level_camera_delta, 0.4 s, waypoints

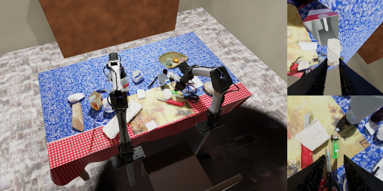R 255 1168 937, -37 92 8, 30 4 95, 45. L -143 1051 967, 23 86 46, -43 -34 84, 28. Camera 1233, 0 80 60, 100 0 0

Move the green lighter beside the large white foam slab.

R494498508496500510495 L503495496499498496496
